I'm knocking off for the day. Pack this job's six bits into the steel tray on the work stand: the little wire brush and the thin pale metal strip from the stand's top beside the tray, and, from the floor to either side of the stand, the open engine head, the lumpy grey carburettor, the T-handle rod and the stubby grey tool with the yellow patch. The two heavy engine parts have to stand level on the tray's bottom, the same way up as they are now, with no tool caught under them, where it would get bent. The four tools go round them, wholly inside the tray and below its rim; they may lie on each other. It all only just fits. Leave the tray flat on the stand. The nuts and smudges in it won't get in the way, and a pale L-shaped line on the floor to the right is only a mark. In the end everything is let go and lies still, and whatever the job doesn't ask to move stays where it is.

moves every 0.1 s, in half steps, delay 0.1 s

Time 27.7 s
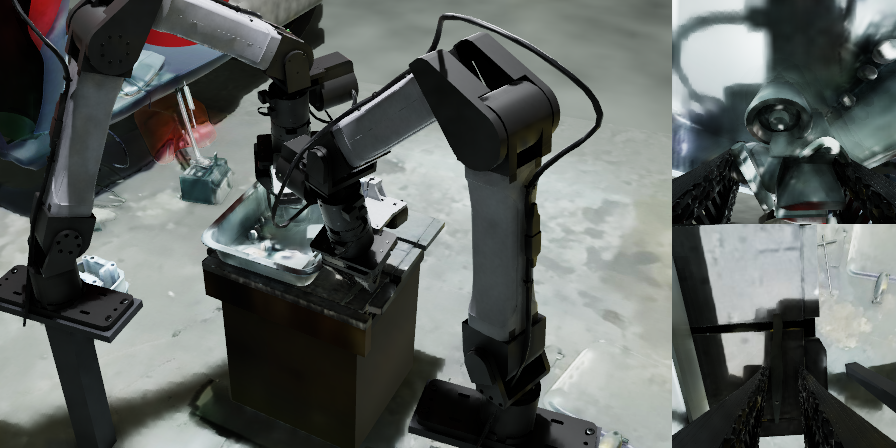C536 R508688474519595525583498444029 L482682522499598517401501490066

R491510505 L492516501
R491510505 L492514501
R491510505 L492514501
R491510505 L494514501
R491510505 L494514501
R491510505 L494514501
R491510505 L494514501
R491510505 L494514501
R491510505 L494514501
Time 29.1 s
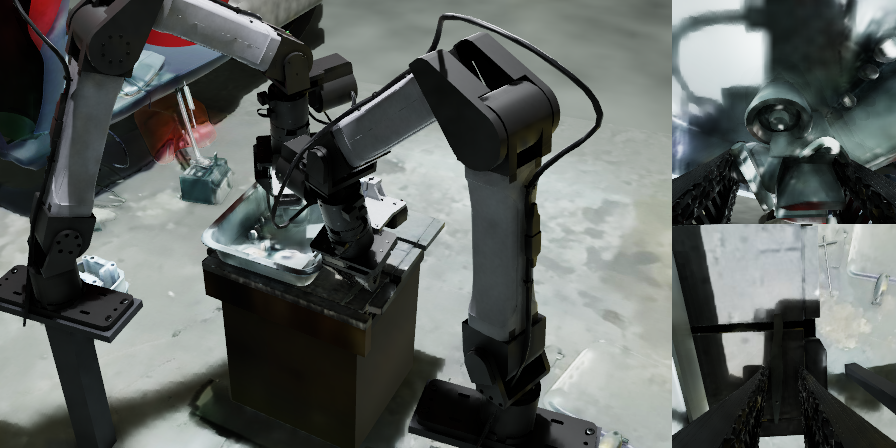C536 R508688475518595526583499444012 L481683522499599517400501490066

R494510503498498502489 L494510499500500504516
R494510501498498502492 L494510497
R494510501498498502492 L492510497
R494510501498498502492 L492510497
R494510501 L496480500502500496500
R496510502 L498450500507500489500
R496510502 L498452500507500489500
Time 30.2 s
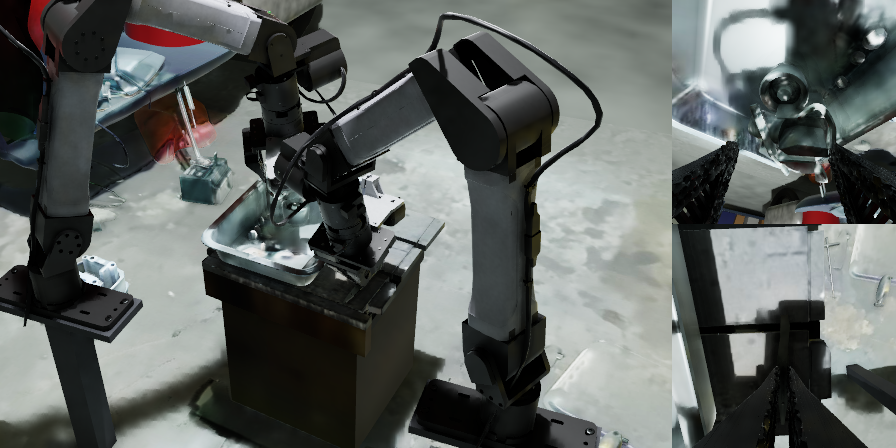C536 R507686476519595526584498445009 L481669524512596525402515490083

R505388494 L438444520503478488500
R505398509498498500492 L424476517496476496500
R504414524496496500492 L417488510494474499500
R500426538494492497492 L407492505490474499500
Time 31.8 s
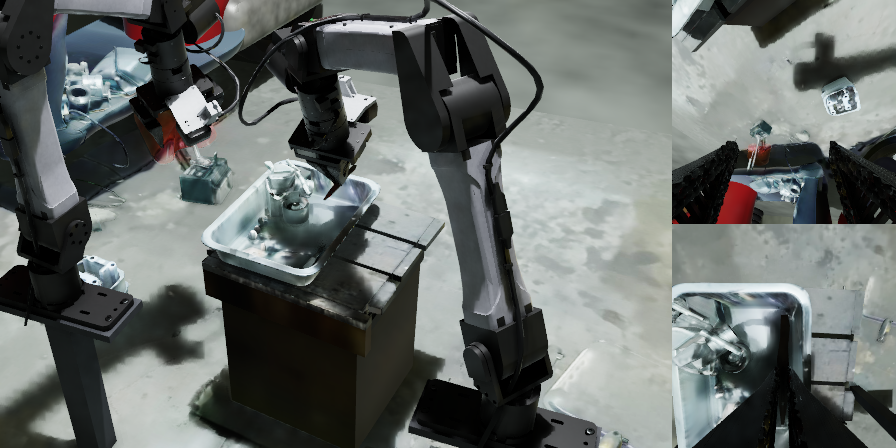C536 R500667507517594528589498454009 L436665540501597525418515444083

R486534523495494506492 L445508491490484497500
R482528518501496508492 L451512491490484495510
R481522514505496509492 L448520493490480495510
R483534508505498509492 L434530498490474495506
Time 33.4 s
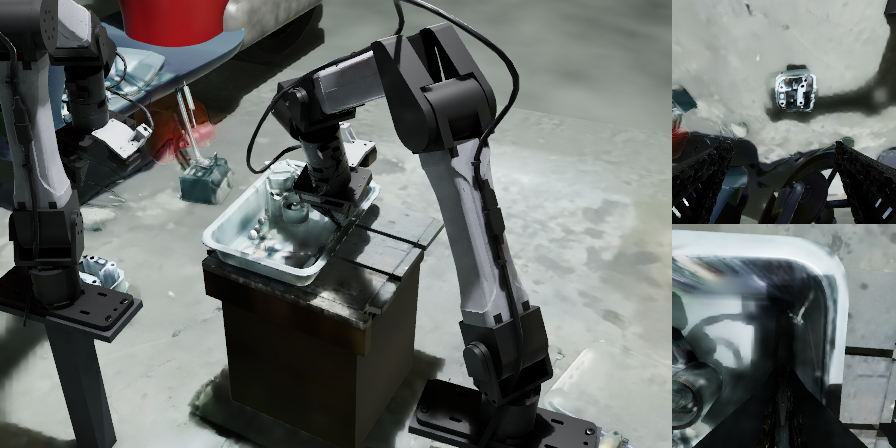C536 R501686508517595526590496456009 L397688546491599509454504412093

R488504499499498506492 L465554505494486497500
R490504497499498506492 L471554505496486500500
R490504497499498506492 L473560507496482500500
R490504497499498506492 L467576507494478499500
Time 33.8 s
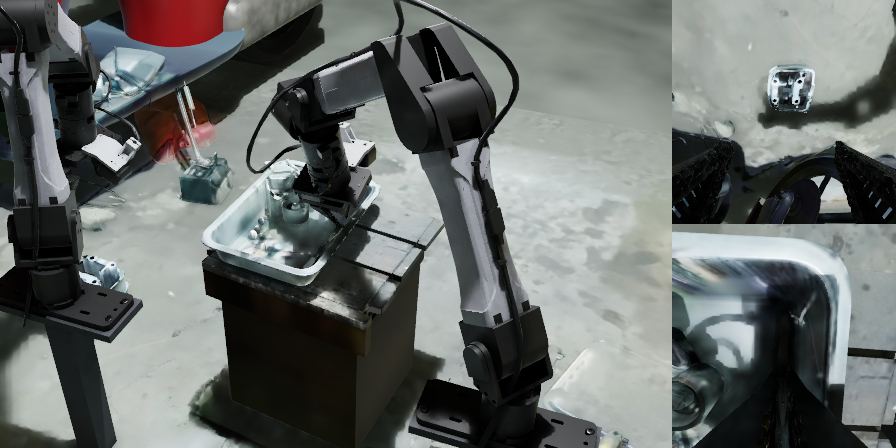C536 R501686509517595527590496456009 L391697547491599505461501408093

R490502497499498506492 L472560503496478502500
R490502497499498506492 L477558510500486502500
R490502497497498506492 L481562512504492502500
R490502497497498506492 L475580508502494500500
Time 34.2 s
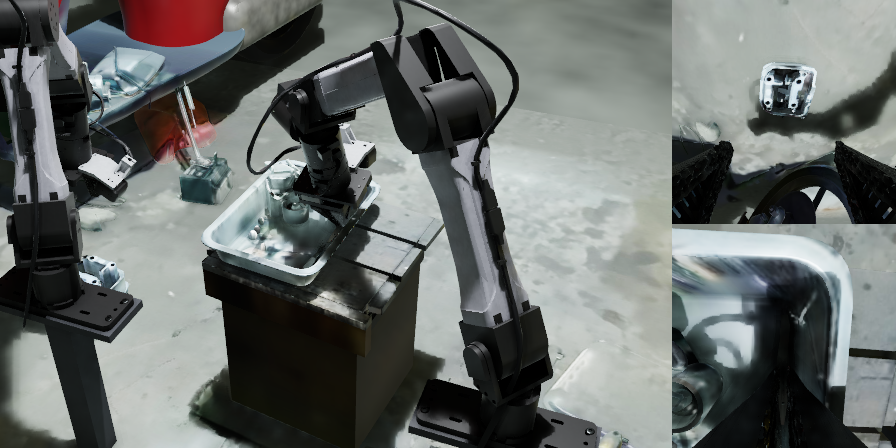C536 R501686509517595527590496456009 L387708548491600502467499405093

R490500497499498506492 L480564502
R490500497 L488558503
R490500497 L493550507
R490500497 L496554502
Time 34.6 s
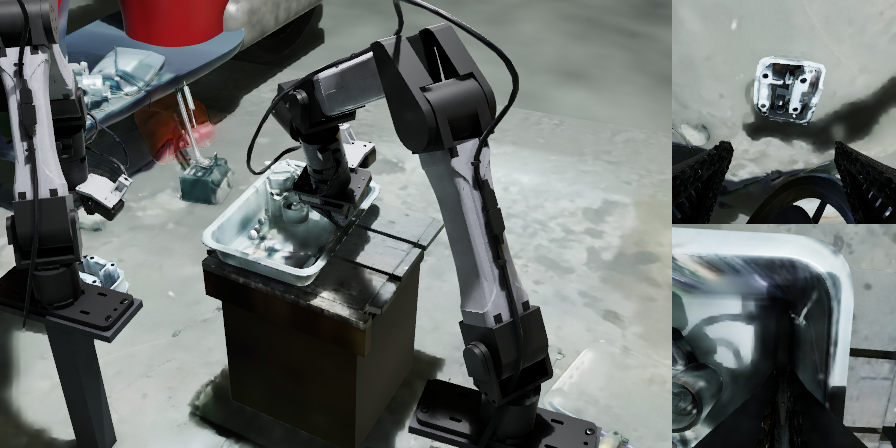C536 R501686509517595527590496456009 L384718549491600503470500405093

R490500497 L496550496
R490500497 L496542496
R492498499 L498526496
R494496499 L501524494
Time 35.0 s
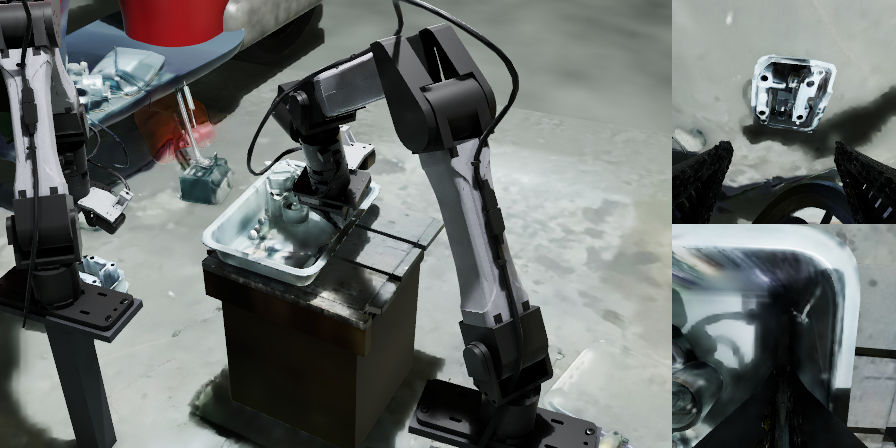C536 R500687508515595526590498457009 L383724549491600503470500405093

R496496500 L501522492
R496496500 L503526488
R496496500 L503528486
R496496500 L503526488
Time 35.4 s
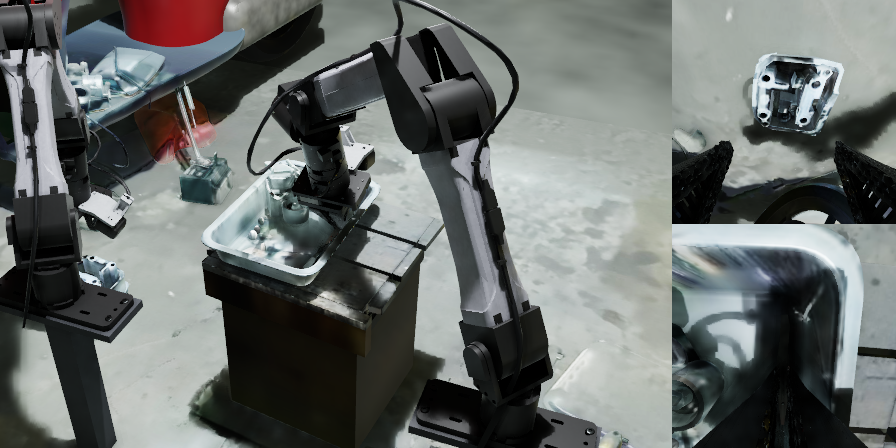C536 R500687508515595526590498457009 L383727550491599504470501405093

R498496500 L503524488
R498496500 L503518488
R498496500 L501512488
R498496500 L501510488
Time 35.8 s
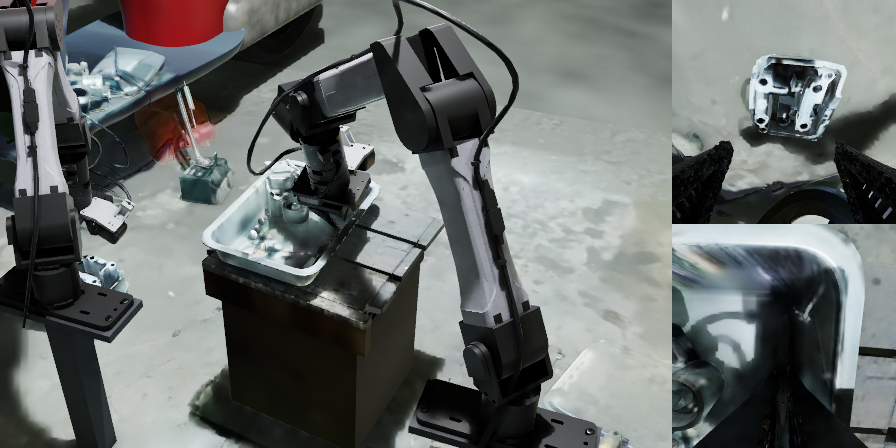C536 R500687508515595526590498457009 L383729550491599504470501405093

R500496500 L503510488
R500496500 L503510486
R500494500 L503510486
R498494500 L503508486
R498494500 L503508486
R498494500 L503508486
R500494502 L503508486
R500494502 L503508486
R500494502 L503508486
R498494500 L503508486
R498494500 L503508486
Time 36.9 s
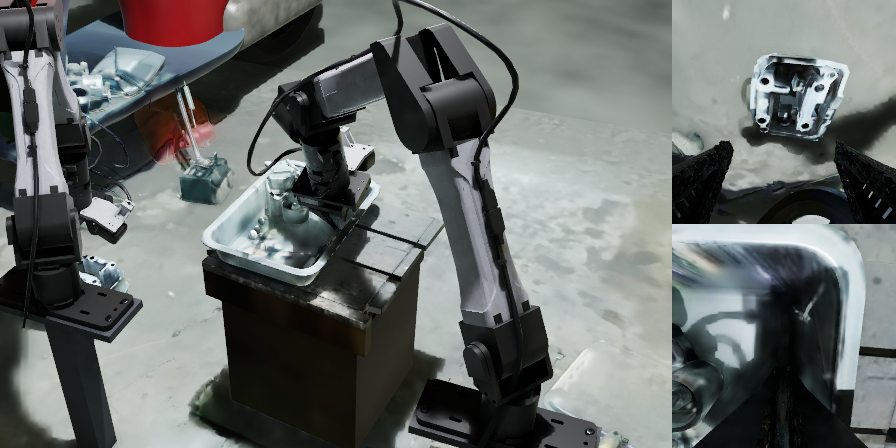C536 R500687508515595526590498457009 L383729550491599504470501405093

R498494500 L503506488
R500494502 L501504490
R500494502 L501502492
R500494502 L501502492
R500494502 L501502492
R498494500 L501502492
R498494500 L501502494
R498494500 L501502494
R500494502 L500500496
R500494502 L500500496
R500494502
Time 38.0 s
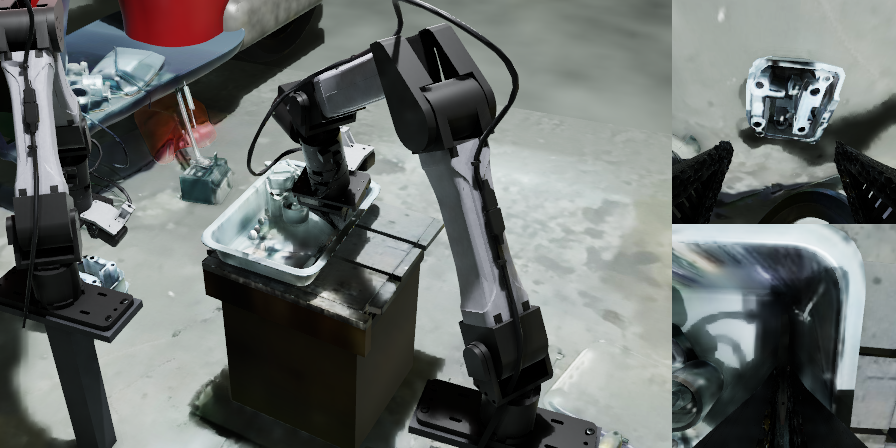C536 R500687508515595526590498457009 L383730549491600503470500405093

R500494502500500500514
R500494500500500500512
R500494500500500500509
R498494502
R498494502
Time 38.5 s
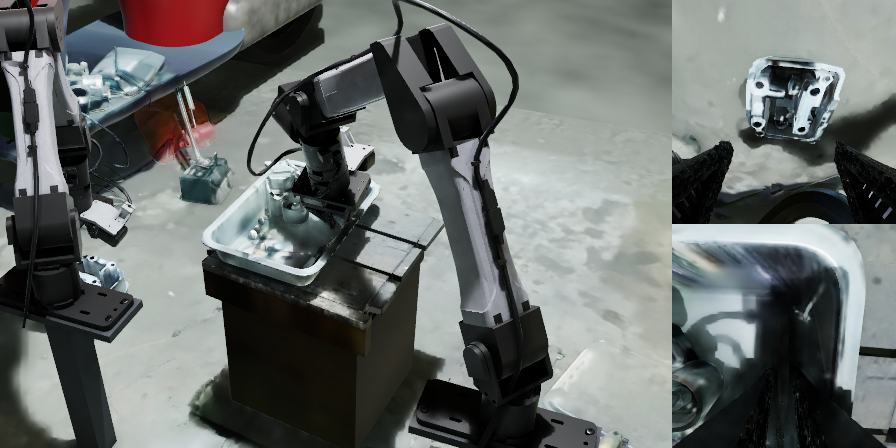C536 R500687508515595526590498457020 L383730549491600503470500405093

R500494502
R498464504508500505500
R495434508515500509500
R495432506515500509500
R495414508519500512500
R497410508521500512500
R499406508523500514500
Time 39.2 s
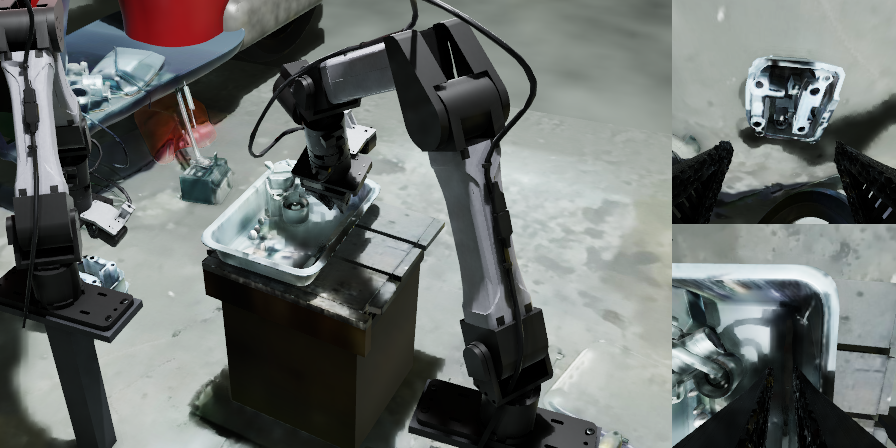C536 R499676509510593534590506457020 L383730549491600503470500405093

R500424504517500512500
R522430504515492509500 L502518498
R542436502513484507500 L502536500
R550444501514484505500 L502540502
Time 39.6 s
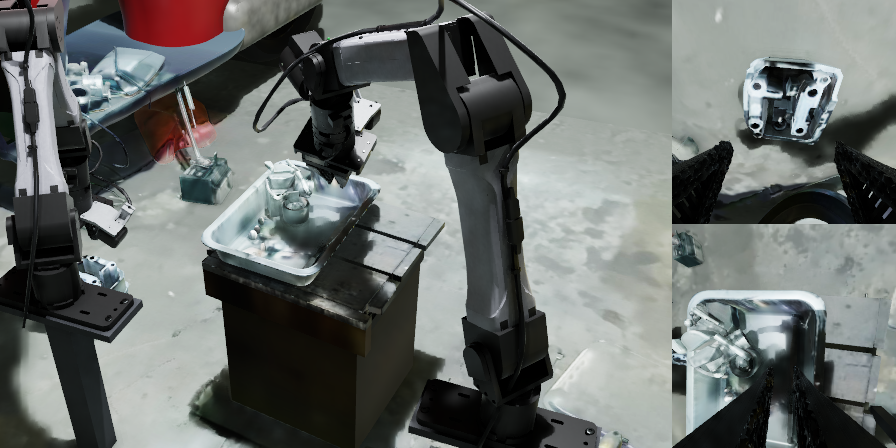C536 R502667509504591540591513460020 L384732546491600500470497405093

R560452504512476503500 L498540518506500503500
R562468502508468501500 L495534536514500503500
R574484499504464498500 L494538546516500504500
R552486503504470498500 L491526547516500504500
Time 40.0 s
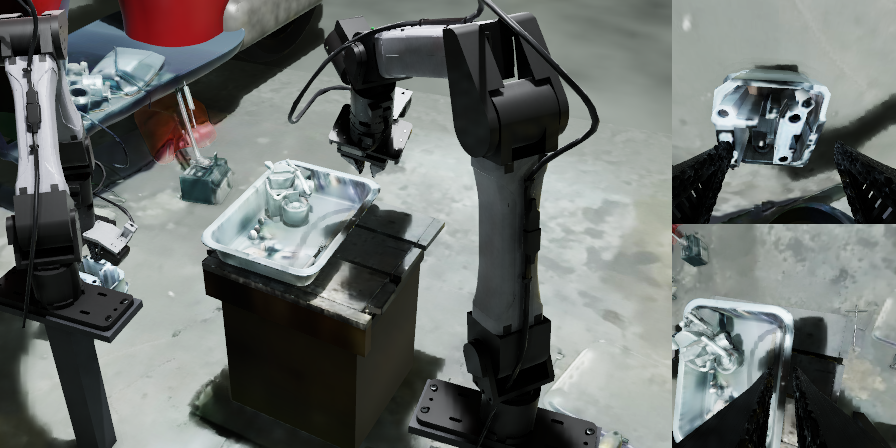C536 R514663508500591541594514469020 L384738543492600495469493405093

R548484503506466501500 L494532544516500504500
R500500500500500500500 L500500500500500500500
R500500500500500500500 L500500500
R496498504 L500498498
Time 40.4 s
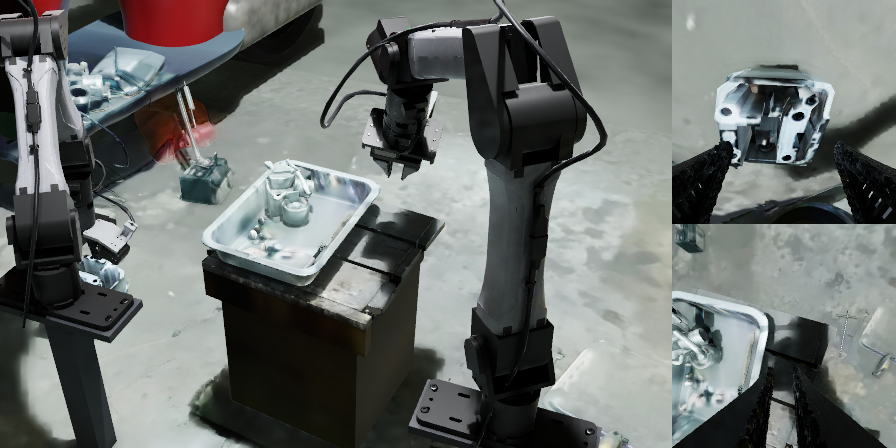C536 R519663507497592540596513476020 L384738544492600496469493405093

R503498506
R503498506
R503498506
R522492506502494498500 L499480510506500501500
R540488506504484498500 L498462520510498503500
R556484505506476499500 L495466534514498503500
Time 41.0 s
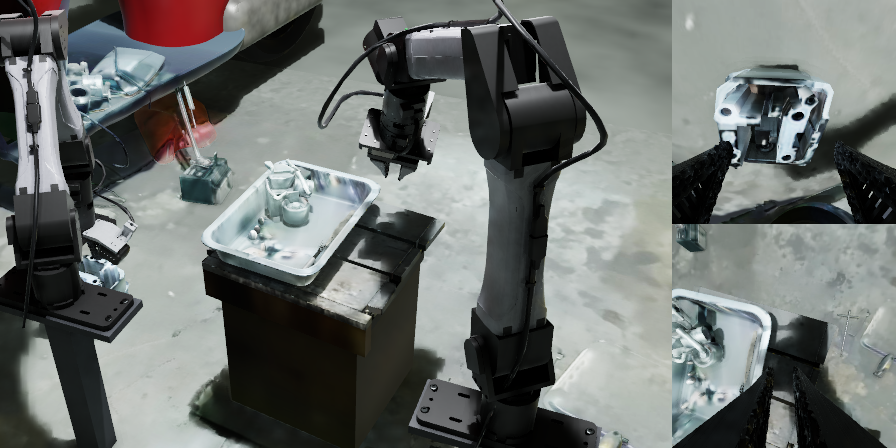C536 R521663507497592540597512478020 L384738543492600495469493405093

R558478503508470499500 L491472555518498504500
R560474502510462499500 L489476555516498504500
R564476498508458499500 L489478553516498504500
R573484495506458497500 L491480547514498503500
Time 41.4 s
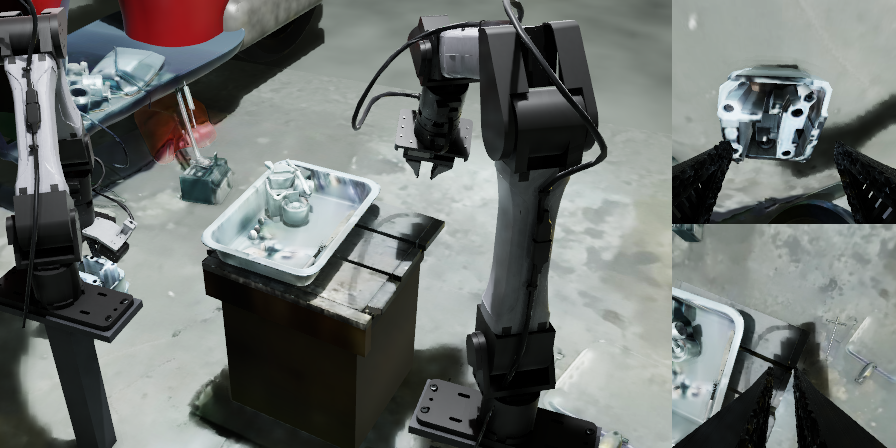C536 R534662507495592540599511489020 L384736545491600497469495405093

R551488495504464498500 L492482539512498503500
R549492489502462498500 L492482539512498501500
R554492483500460498500 L492482539512498501500
R568494480498458498500 L494482540512498501500
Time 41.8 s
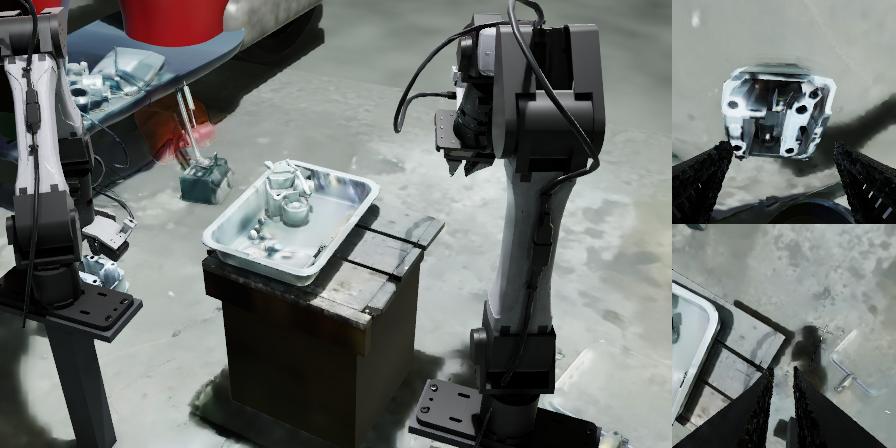C536 R546662507491591540600509504020 L384736545491600497469495405093

R552494483498466498500 L496482538512498501500
R545500488498460498500 L494482538512498501500
R549506495498456498500 L494482538512498501500
R557512497498456498500 L494482538512498501500
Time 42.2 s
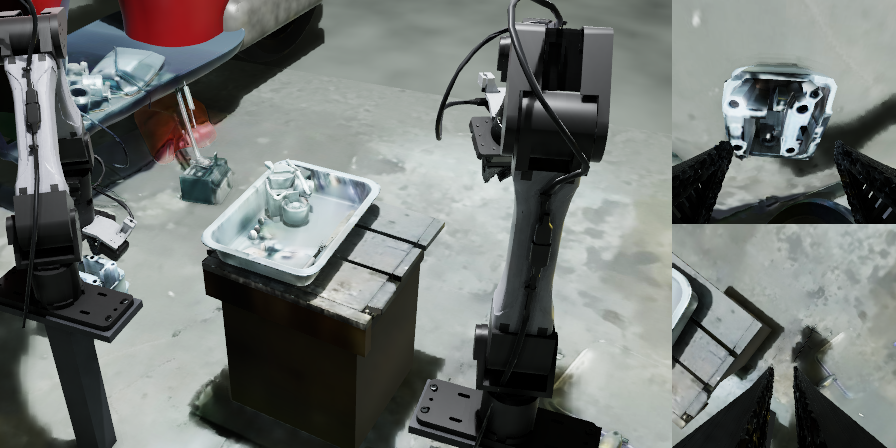C536 R557662504488592537598506519020 L384736545491600497469495405093

R564532500496454498500 L494482538512498501500
R556544501494450497500 L494482538512498501500
R544540504494452499500 L494482538512498501500
R537550508496452500514 L497482536512498501500
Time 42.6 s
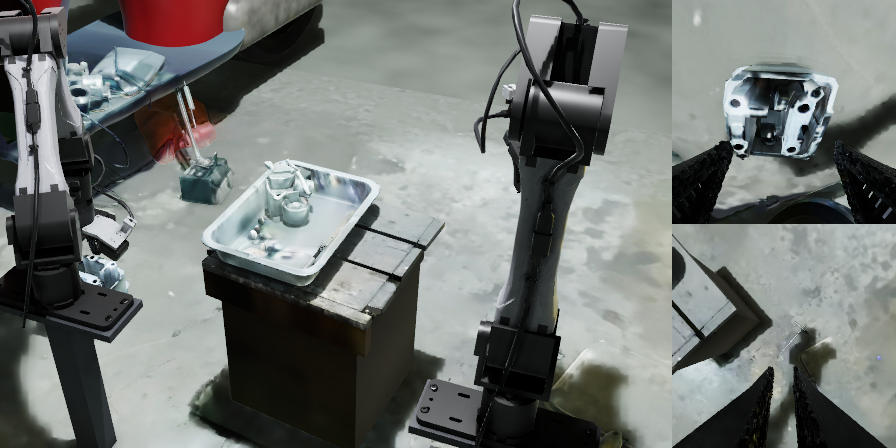C536 R569669504485594532593503536020 L384736546491600498469496405093

R533556511498452500514 L497484528510498501500
R529560513498456500508 L496486520508498501500
R524568518498458500500 L496488518506498501500
R520570526500458498500 L496490518506498503500
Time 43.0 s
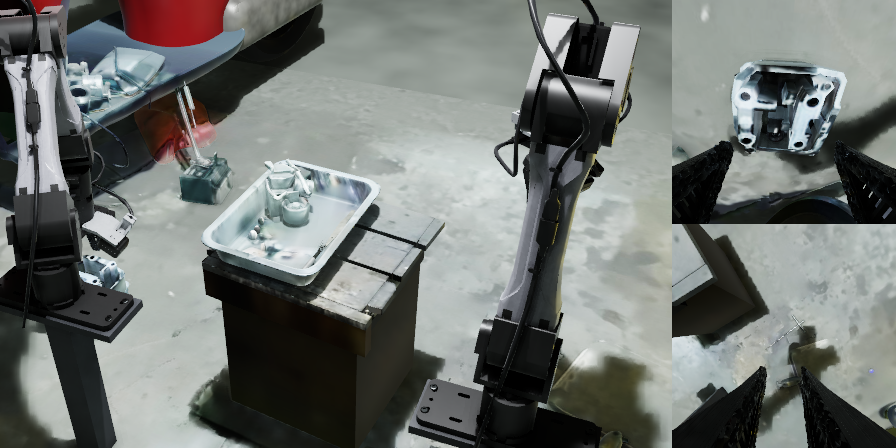C536 R575679504481595524584503554034 L383735548491600500469497405093

R519576532502458498500 L498490518506498503500
R515556530504470500500 L499490514506498501500
R517558532504472498500 L499490514506498501500
R519562534504470498500 L499490514506498501500
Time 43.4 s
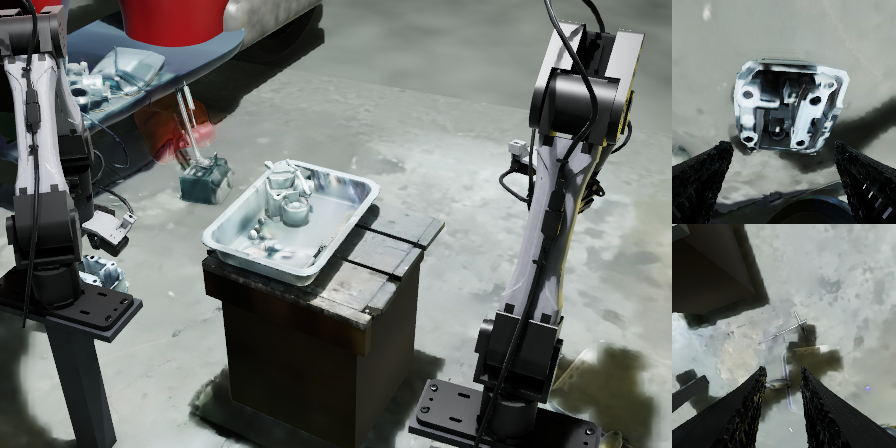C536 R577690506478596519574503567034 L383735548491600500469497405093

R523578536504466498500 L499490514506498501500
R518568526502472498500 L499490514506498501500
R516570524502472498500 L499490514506498501500
R518570526502470496500 L499490512506498501500
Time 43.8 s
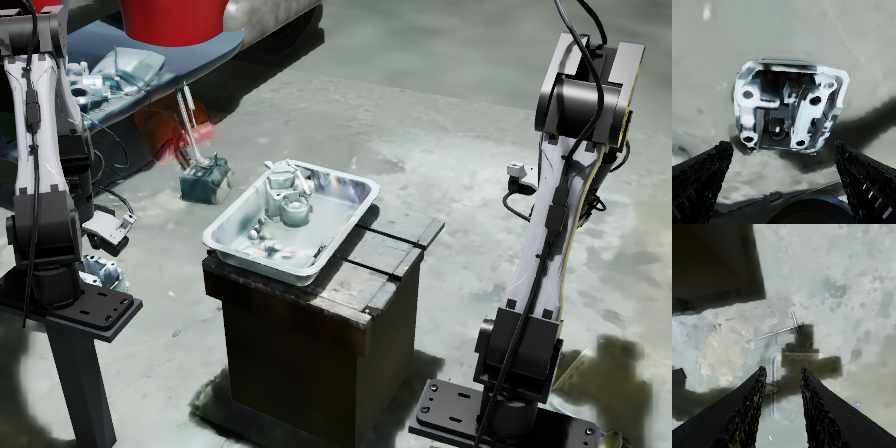C536 R579700509477596516563502578034 L383735548491600500469497405093

R521584532501468494500 L497490512
R516574520498474496500 L497492512
R513576515496474496500 L499494510
R511580515499470494500 L499494510
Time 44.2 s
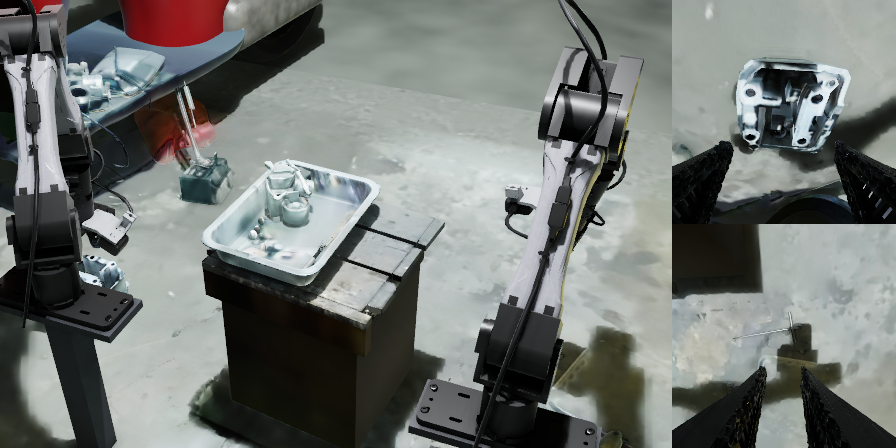C536 R581711513477596513552501585034 L383735549491600501469498405093

R510592521499468494500 L499494510
R507580511497474494500 L497494510
R503580508496482496500 L497494510
R497582512498490498500 L499494510
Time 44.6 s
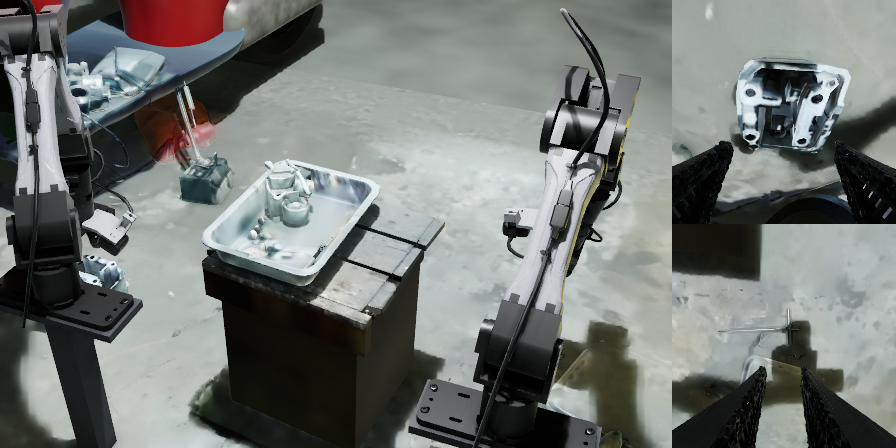C536 R583723515477597510542500591034 L383735549491600501469498405093

R494594518498494498500 L499494510
R491582511 L499494510
R487578509 L497494510
R487568509 L497494510
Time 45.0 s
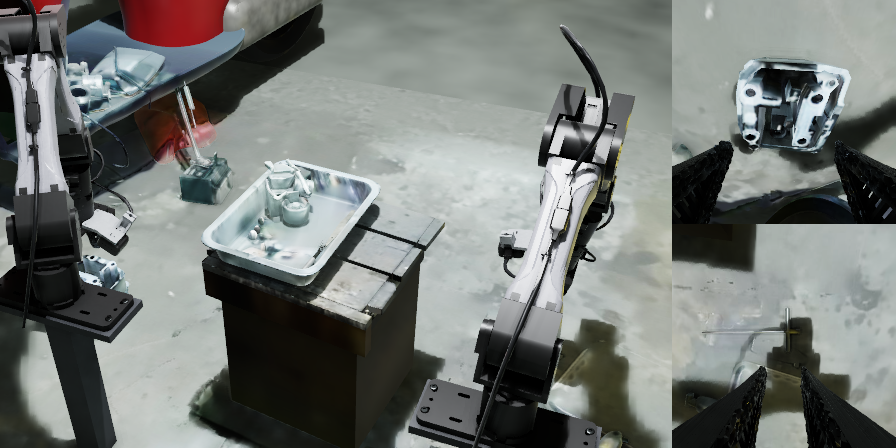C536 R583734516477597509540501592034 L383735549491600501469498405093

R489566513 L497494510
R487564505 L499494508
R488556503 L499494508
R490542501 L499496508
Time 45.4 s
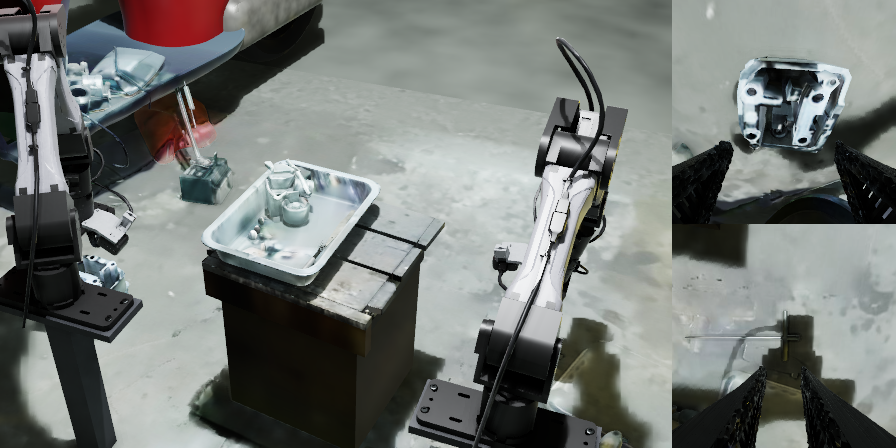C536 R582741518478597510538499592034 L383734549490600501469498405093

R490536501 L499498506
R490536499 L500500504
R488538497 L500500504
R486542495494502501500 L500500504
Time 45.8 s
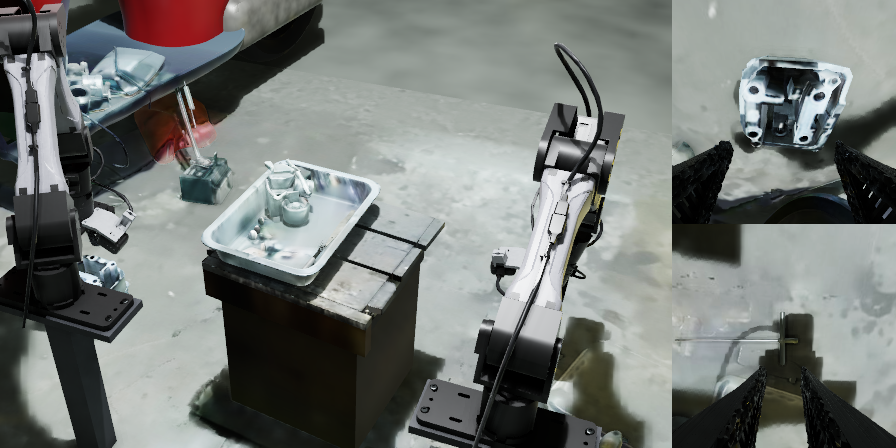C536 R582744519478597511538498593034 L383734549490600501469498405093

R486542495494502501500 L500500504
R486540495494502501500 L500500504
R488534495494504501500 L500500504
R489528493494504501500
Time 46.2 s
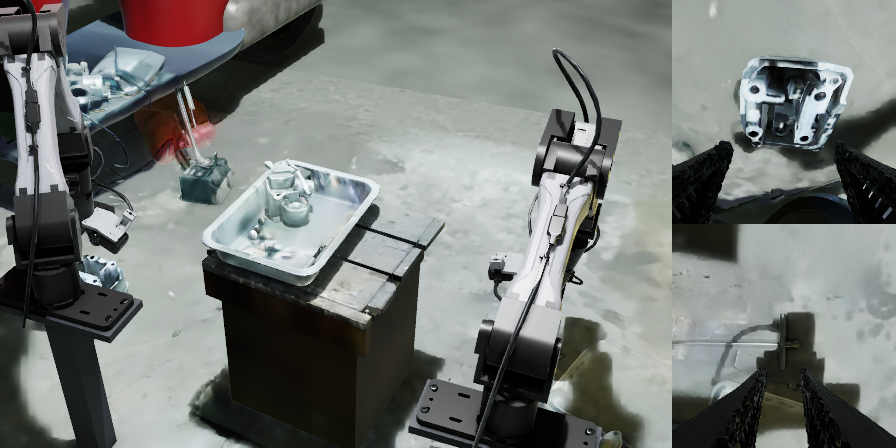C536 R581747519478597511537498593034 L383734550490600502470499405093

R491524493494504501500
R491522493494504501500
R491522493494504501500
R491522493494504501500
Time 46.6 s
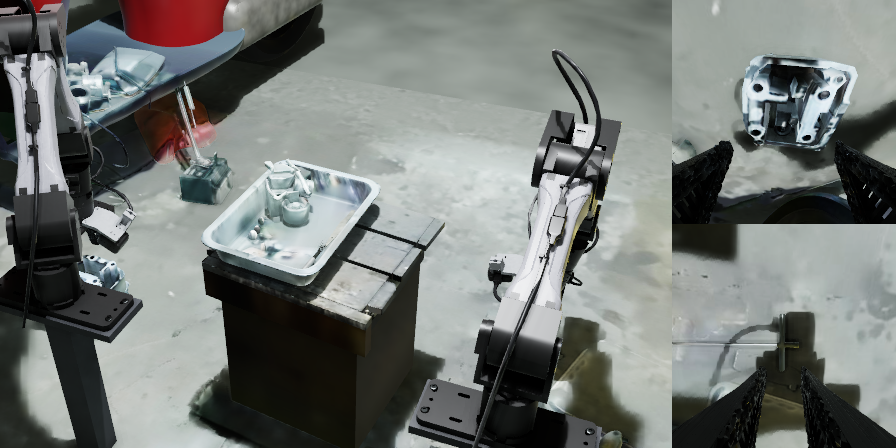C536 R581747520478597511537497593034 L383734550490599503470500405093

R489522493494504501500
R489522491494504501500
R489522491494504501500
R489522491492504501500
R489522489492504501500
R489522489492504501500
R489522489492504501500
R489522489492504501500
R489522489492504501500
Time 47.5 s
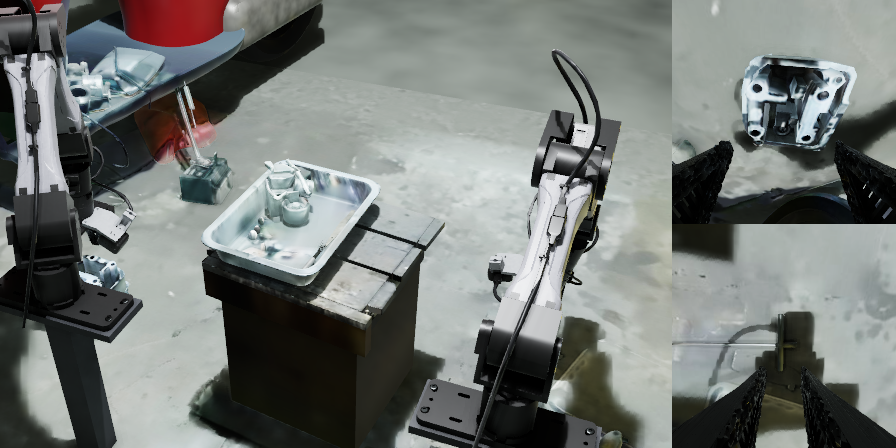C536 R581747520479597511538497593034 L383734550490599503470499405093

R489520489492502503500
R493514489494502501500
R497506490
R497500490
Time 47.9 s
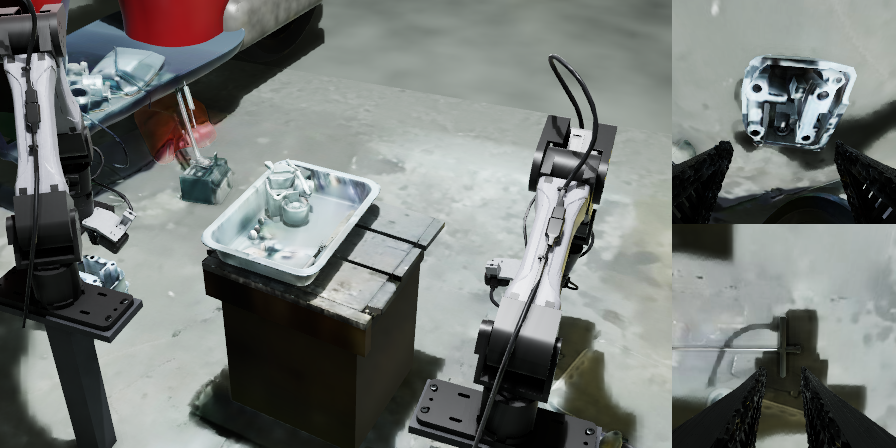C536 R580750520479597510538499592034 L383734550490599503470500405093

R497500492
R497500492
R497500490
R497500492
R497500490
R497500492
R486522499496500504500 L500508502
R477544506494500503500 L501518506
R478542504494500503500 L501518506
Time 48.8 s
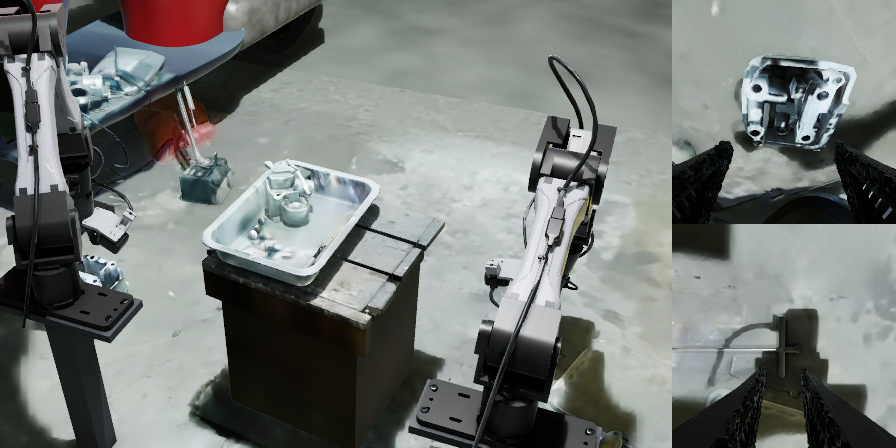C536 R580752521479597511539498592034 L383734550490599503470500405093

R474544496491500505500 L501526506
R478538494491500505500 L502534504
R486532501494500503500 L502538502
R487532491493500505500 L504544498
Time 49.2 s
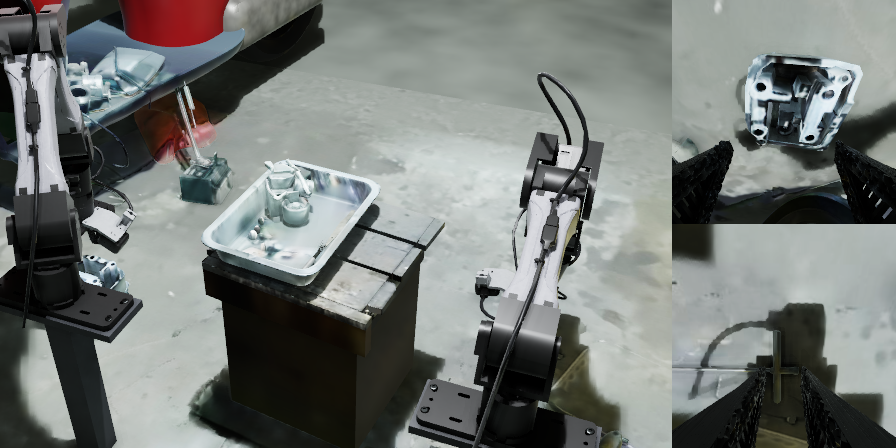C536 R577759524479597510538499593034 L383735551490599504470501405093

R486528483491500505500 L504544498
R488526481491500505500 L502542500
R489520485493500505500 L502538500
R491516485494500503500 L502536500
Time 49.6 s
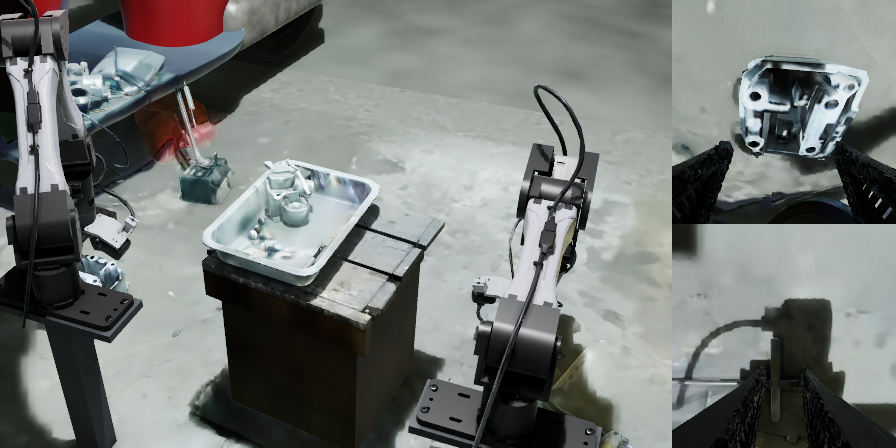C536 R576763523478597509538500593034 L383738550490599504470500405093

R491516487494500503500 L502536500
R491518487496500504500 L502538498
R491520487496500504500 L502540496
R493518485496502504500 L502536496
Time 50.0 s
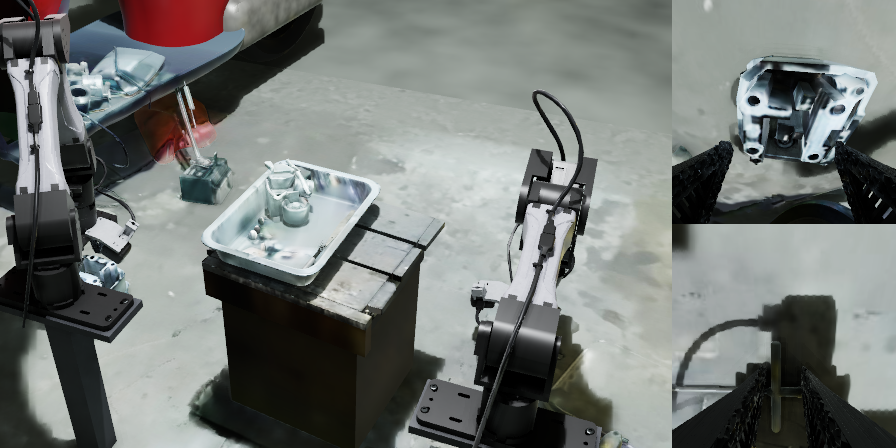C536 R576765523478597508538500593034 L383740550490599504470501405093

R493514487 L502532498
R493514487 L502526498
R493514487 L502524498
R493514487 L502524496
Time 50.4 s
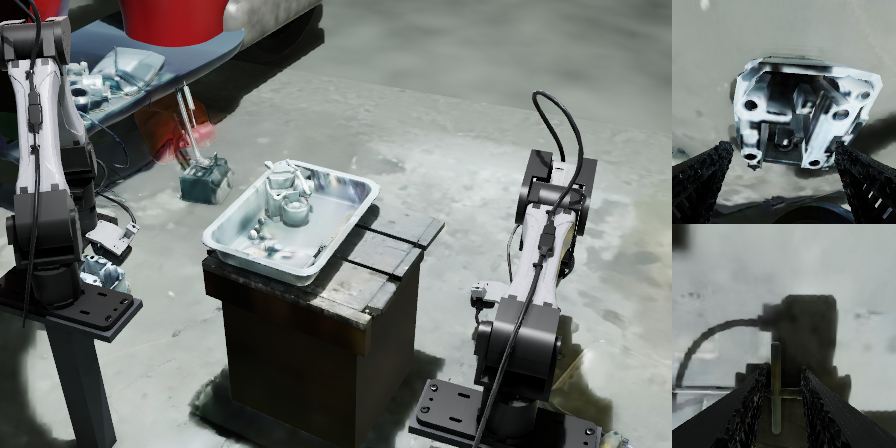C536 R576765523478597508538501592034 L383741550490599504470501405093

R493514487 L502524496
R493514487 L502524496
R493514487 L502522496
R493514487 L502516496
